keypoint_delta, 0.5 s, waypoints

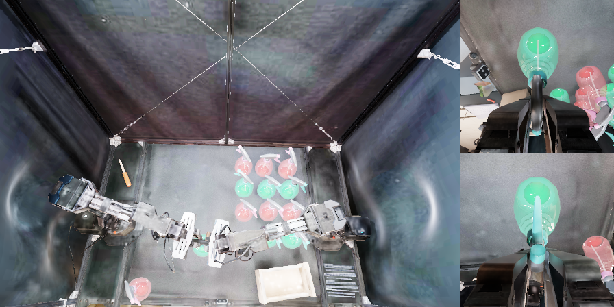R -55 1007 122, -40 91 9, -18 2 -98, 11. L -81 1013 128, 39 92 -7, 19 0 98, 10. Camera 1245, 3 90 44, 100 -3 0

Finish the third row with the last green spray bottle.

R499506505501500493504500514 L500499500505500522496500476
